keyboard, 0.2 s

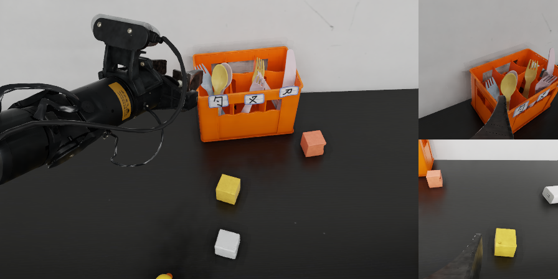R 353 432 157, 10 38 92, 100 -5 -9, 100. L -60 328 417, 49 35 80, 86 -6 -50, 58. Camera 558, -3 75 66, 100 4 0

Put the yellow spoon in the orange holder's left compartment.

L> w1
